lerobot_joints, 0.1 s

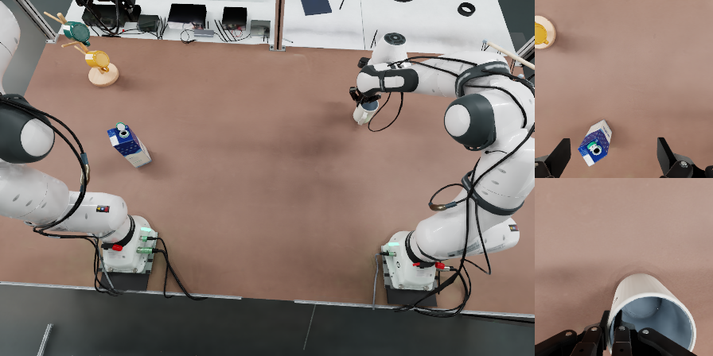R joints 8 28 7 -111 -4 139 27, 606 -362 87, 1 1 -100, -16 -99 -1, 10. L joints 0 -2 -7 -87 1 85 -8, 533 477 517, 4 1 -100, 4 -100 -1, 89. Camera -175 4 1117, 37 1 -93, 6 -100 1
{"right_j1.pos": 8.3, "right_j2.pos": 28.1, "right_j3.pos": 6.8, "right_j4.pos": -110.7, "right_j5.pos": -3.6, "right_j6.pos": 139.0, "right_j7.pos": 26.9, "right_grip.pos": 11, "left_j1.pos": 0.0, "left_j2.pos": -2.4, "left_j3.pos": -7.0, "left_j4.pos": -86.6, "left_j5.pos": 0.8, "left_j6.pos": 85.3, "left_j7.pos": -8.3, "left_grip.pos": 100}

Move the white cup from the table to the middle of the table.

{"right_j1.pos": 7.9, "right_j2.pos": 24.3, "right_j3.pos": 7.4, "right_j4.pos": -110.0, "right_j5.pos": -2.9, "right_j6.pos": 133.9, "right_j7.pos": 26.1, "right_grip.pos": 0, "left_j1.pos": 0.0, "left_j2.pos": -2.4, "left_j3.pos": -7.0, "left_j4.pos": -86.6, "left_j5.pos": 0.8, "left_j6.pos": 85.3, "left_j7.pos": -8.3, "left_grip.pos": 100}
